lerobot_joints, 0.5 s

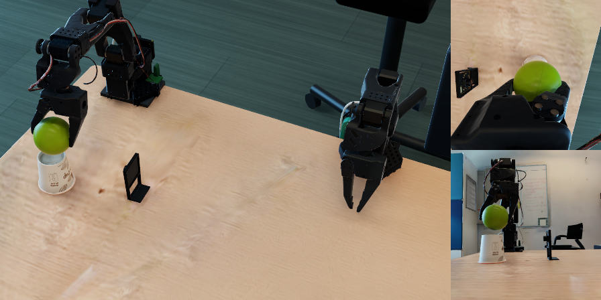R joints -5 11 -20 86 -87, 246 14 102, 22 1 -98, 8 -100 0, 56. Camera 997 596 933, -68 -27 -68, -37 93 0
{"j1.pos": -4.7, "j2.pos": 10.6, "j3.pos": -19.9, "j4.pos": 86.2, "j5.pos": -87.5, "grip.pos": 49}

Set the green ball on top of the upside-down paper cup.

{"j1.pos": -3.7, "j2.pos": 12.3, "j3.pos": -22.9, "j4.pos": 86.9, "j5.pos": -87.5, "grip.pos": 45}
